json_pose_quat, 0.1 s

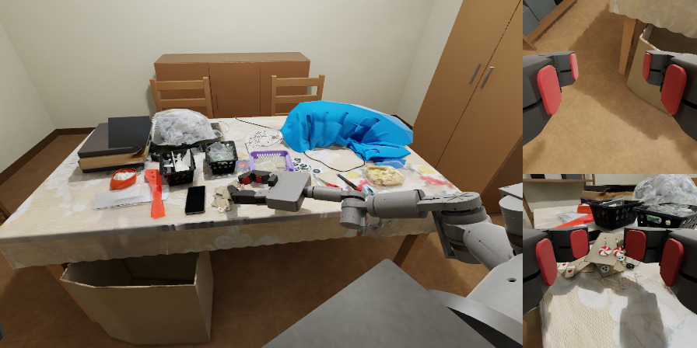R 831 -356 69, 82 53 -22, 54 -84 -1, 21. L 692 445 3, 72 5 -69, 2 -100 -5, 106. Base. Head -32 36. Camera 123 -30 682, 68 -43 -59, -53 -85 1
{"right": {"position": [0.831, -0.356, 0.069], "rotation": [0.181, -0.749, -0.218, -0.599], "gripper": 0.021}, "left": {"position": [0.692, 0.445, 0.003], "rotation": [0.028, -0.920, 0.001, -0.391], "gripper": 0.106}, "base": [0.000, 0.000, 0.000], "head": [-0.558, 0.623]}

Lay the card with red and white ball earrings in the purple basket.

{"right": {"position": [0.829, -0.375, 0.078], "rotation": [0.155, -0.768, -0.178, -0.595], "gripper": 0.012}, "base": [0.000, 0.000, 0.001]}
